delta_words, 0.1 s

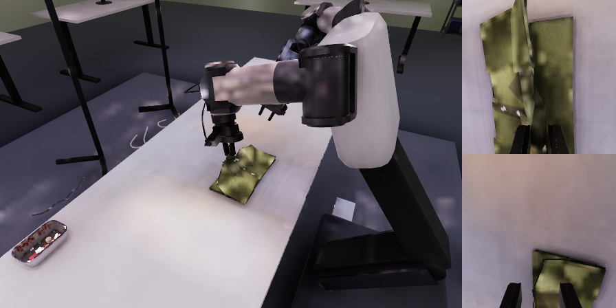R 141 599 1026, -31 94 15, 84 34 -42, 30. L -1 662 855, 17 93 -34, -81 33 49, 12. Camera 755, 0 61 79, 100 0 0

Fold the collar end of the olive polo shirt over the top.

R right 0 tipaway 0 open 1 L left 7 down 12 away 5 tipaway 0 close 4
